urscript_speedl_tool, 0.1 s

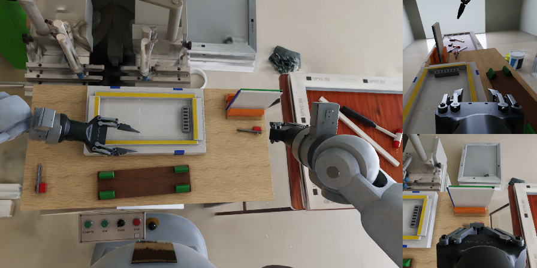R 290 692 235, -3 86 51, 100 1 5, 0. L -49 801 202, 92 40 -3, -6 7 -100, 51. Camera 1068, 15 95 27, 99 -16 0

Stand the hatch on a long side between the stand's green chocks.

speedl(in_tool([0.000, -0.012, 0.000, 0.03, 0.00, 0.00]), a=5) # right
rq_move(255) # right
speedl(in_tool([0.007, 0.021, 0.022, 0.13, 0.19, -0.22]), a=5) # left
rq_move(125) # left
